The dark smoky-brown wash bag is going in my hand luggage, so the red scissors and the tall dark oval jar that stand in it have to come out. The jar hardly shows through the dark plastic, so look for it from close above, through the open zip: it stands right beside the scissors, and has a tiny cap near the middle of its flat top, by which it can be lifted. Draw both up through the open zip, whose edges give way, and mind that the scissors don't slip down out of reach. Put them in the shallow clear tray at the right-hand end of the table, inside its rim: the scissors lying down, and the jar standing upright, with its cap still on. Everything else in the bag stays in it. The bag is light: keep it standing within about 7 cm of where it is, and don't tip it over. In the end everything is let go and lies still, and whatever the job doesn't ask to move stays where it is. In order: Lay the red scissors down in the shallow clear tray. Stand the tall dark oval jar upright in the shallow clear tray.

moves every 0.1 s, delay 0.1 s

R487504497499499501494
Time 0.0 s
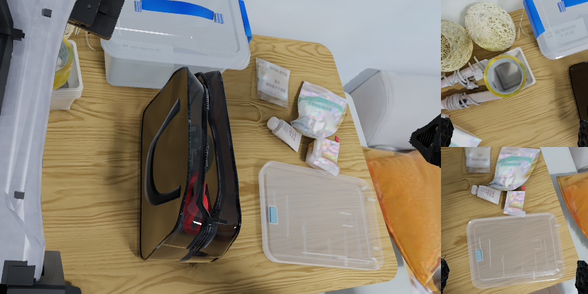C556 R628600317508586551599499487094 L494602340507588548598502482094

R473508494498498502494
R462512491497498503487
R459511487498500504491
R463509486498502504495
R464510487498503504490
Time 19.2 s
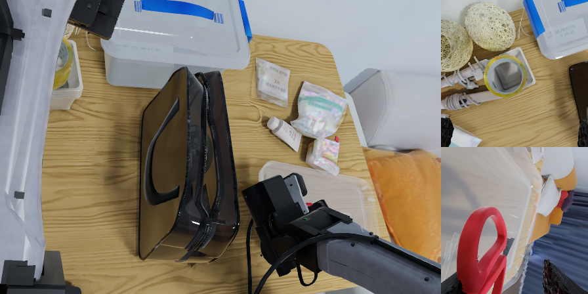C556 R622663306577548542542412524048 L494602340507588548598502482094

R498504500499500502500
R497509500498500504500
R495516499497500506500
R494522498495500508500
R494521498495500508500
R493521497495501510500
R492520496495500511500
R492519496495500510500
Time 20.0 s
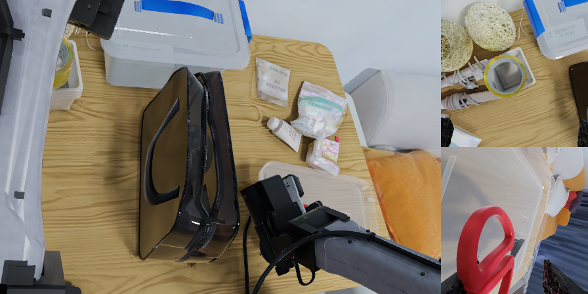C556 R621667306575553540546416527048 L494602340507588548598502482094

R491517495494500511500
R490515495493500513500
R490513495493500513500
R489510495493500513500
R487507495493499514500
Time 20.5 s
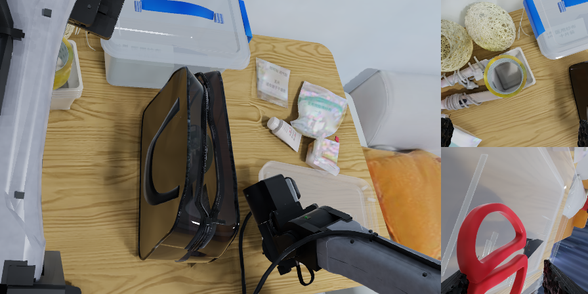C556 R619670304569563536555422531048 L494602340507588548598502482094

R487506496493499512500
R489504499495499510500
R490503501497499508500
R492502502498500506500
R492501503499500505500
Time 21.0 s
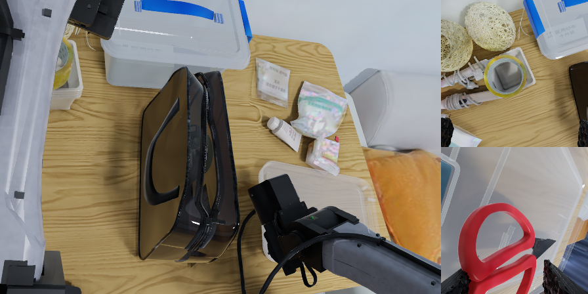C556 R618672302564569533560428535048 L494602340507588548598502482094

R493501504499500505500
R493501504499500505500
R494501503500500504500
R496501502
R498501500
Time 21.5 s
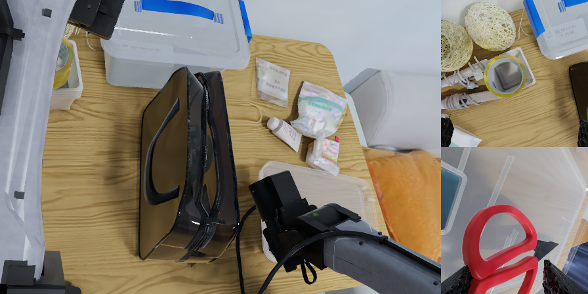C556 R616672303562572532563430535048 L494602340507588548598502482094

hold
hold
hold
hold
R500500505499497501500
R500500509498494503500
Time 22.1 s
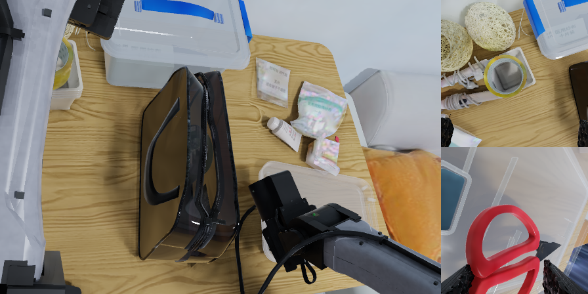C556 R616672303561573532563431535048 L494602340507588548598502482094

R499500513498492505500
R497500518499490506500
R495501516500491505500
R494502513499497507500
R492502511499503510500
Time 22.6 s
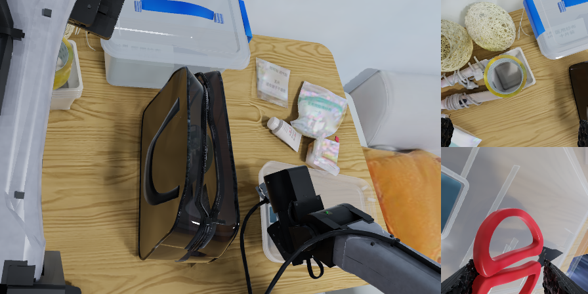C556 R617672305556577532563436544048 L494602340507588548598502482094

R491501509498510513500
R490504504495514514500
R491508496492517514500
R491510492491518515500
R492510490491517514500
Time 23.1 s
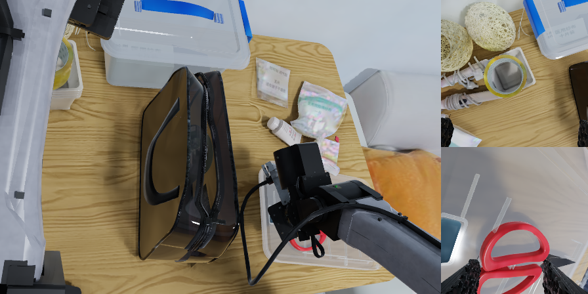C556 R614671310547585524577447537048 L494602340507588548598502482094

R493509490492516513500
R495509490494511509500
R497508491495507506500
R498507492497504503500
R499506494497503502500
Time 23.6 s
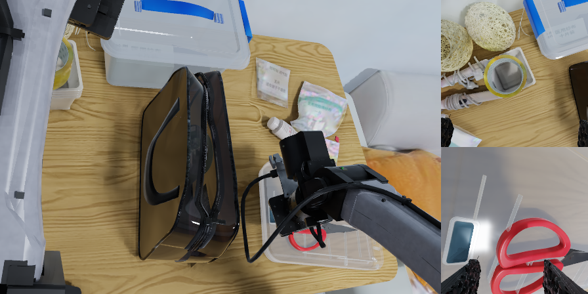C556 R612672309539591514586458528048 L494602340507588548598502482094

R499505496498503501500
R499505496498503501500
R500504497
R500503498
hold
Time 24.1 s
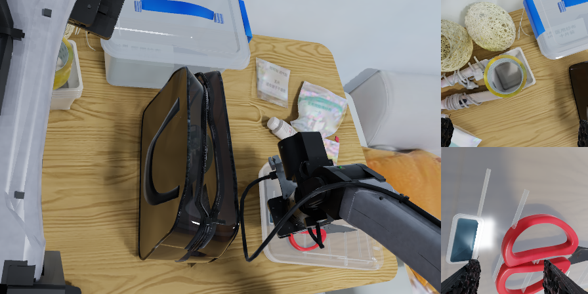C556 R611673308539592511587460527048 L494602340507588548598502482094

hold
hold
R499484501499495502500
R498467502499490503500
R493447504500483506500
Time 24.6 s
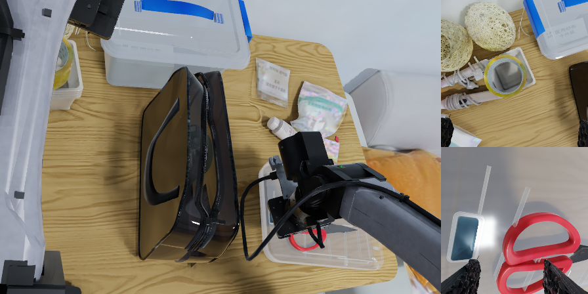C556 R611672307538592510588461527048 L494602340507588548598502482094

R488435505501477507500
R485441501499473508500
R484454496496471507500
R483464494494470507500
R480466496495469508500
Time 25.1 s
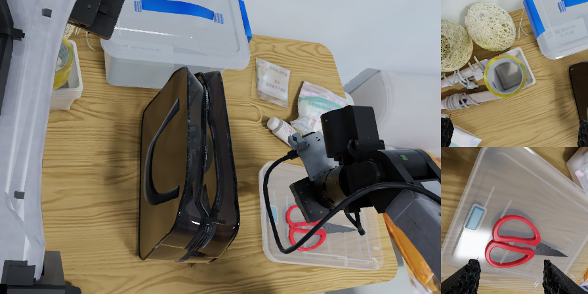C556 R608652311527594521583466544048 L494602340507588548598502482094

R477463499497469509500
R475461501499469510500
R474463501499469510495
R473465500500469510495
R472470500499469510495
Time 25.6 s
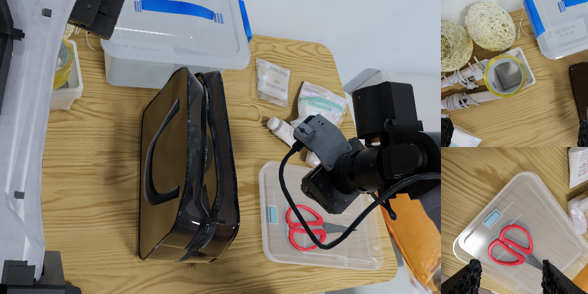C556 R600637313508597524565476572045 L494602340507588548598502482094

R472474501498469510500
R469477503498468510500
R466479504499468510500
R462482505499468511500
R459484505500468511500
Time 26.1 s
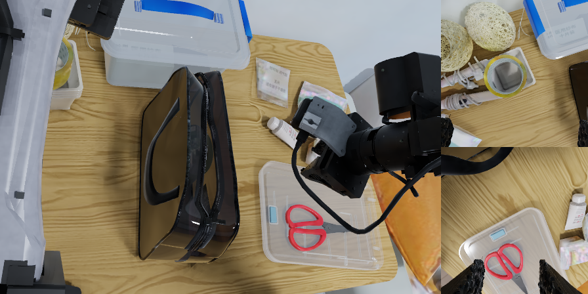C556 R592628315492597523544482588042 L494602340507588548598502482094

R456489506500468512500
R455492506500469511500
R465494503500476509500
R468495503501478509500
R472495501501480509500
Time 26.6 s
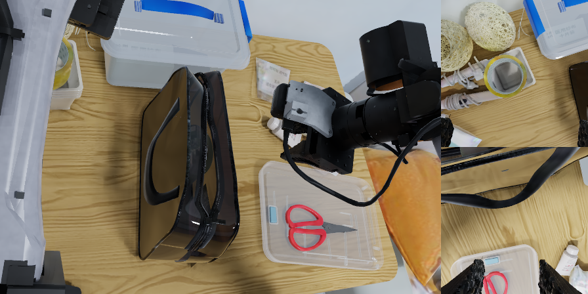C556 R579625319475596516514488598042 L494602340507588548598502482094

R472494502501481509500
R473495502501483508500
R478496500501486506500
R481496499501488506500
R482495499501489506500
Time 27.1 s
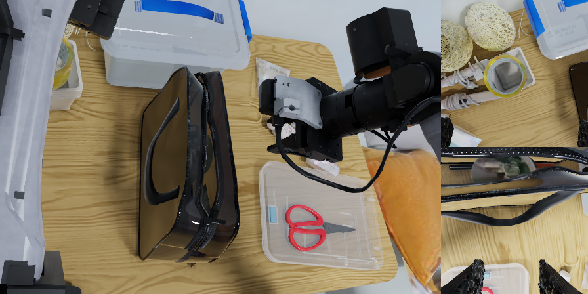C556 R573624321468594511500489599042 L494602340507588548598502482094

R481495500501489506500
R481496500501488506500
R481496500501488506500
R483496499501490505500
R486496498501492505500
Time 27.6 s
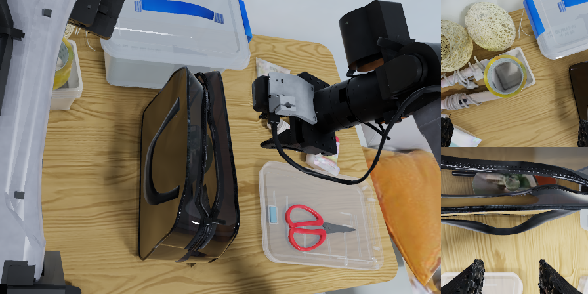C556 R570624322465593508493488599042 L494602340507588548598502482094

R488496497501493504500
R490496497501494504500
R490496497501495504500
R490496497501495504500
R492496498501496503500
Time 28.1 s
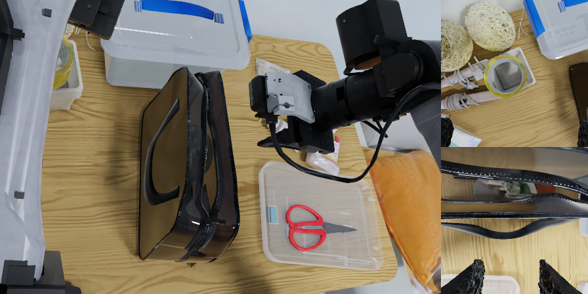C556 R568624322463593507490488599042 L494602340507588548598502482094

R495497499501497502500
R497498500
hold
hold
hold
